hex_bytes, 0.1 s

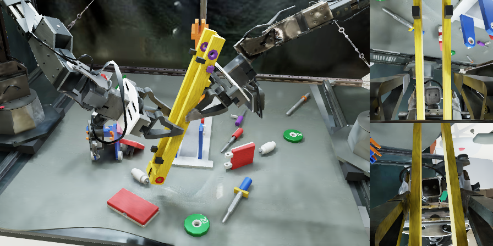R 1 373 600, -75 62 -24, 30 -1 -95, 48. L -23 397 588, 76 60 24, -30 -1 96, 62. Camera 587, 0 56 83, 100 0 0

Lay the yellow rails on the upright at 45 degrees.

800800800800800800F307FF8018068008008000E0
